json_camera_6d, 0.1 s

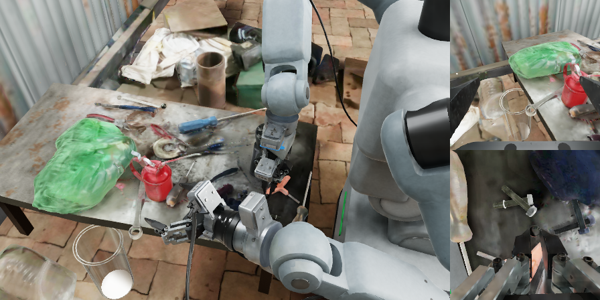R 112 114 1010, -7 79 60, -92 -28 27, 11. L -121 100 751, -81 -21 55, 56 -57 60, 101. Camera 859, 0 -69 -72
{"right": {"position": [0.112, 0.114, 1.010], "rotation": [-0.383, 0.538, -0.751, -0.921, -0.283, 0.267], "gripper": 0.011}, "left": {"position": [-0.121, 0.100, 0.751], "rotation": [-0.192, -0.791, -0.581, 0.560, -0.575, 0.597], "gripper": 0.101}}

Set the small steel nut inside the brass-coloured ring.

{"right": {"position": [0.113, 0.104, 0.999], "rotation": [-0.379, 0.537, -0.754, -0.923, -0.279, 0.265], "gripper": 0.000}, "left": {"position": [-0.121, 0.100, 0.751], "rotation": [-0.192, -0.791, -0.581, 0.560, -0.575, 0.597], "gripper": 0.101}}
